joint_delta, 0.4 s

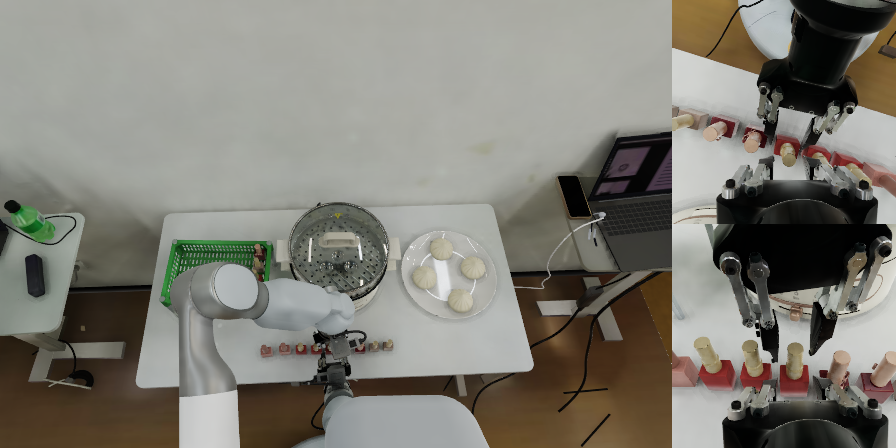R joints -55 71 -35 104 54 -19 68, 377 24 33, 70 6 -71, 8 -100 0, 40. L joints 137 86 -67 -95 -18 2 39, 390 29 76, 1 1 -100, -28 96 1, 35. Camera 76 37 1348, 49 -3 -87, -3 -100 1

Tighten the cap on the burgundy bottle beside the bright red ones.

R483486494535496496517499 L588406374500318817501501
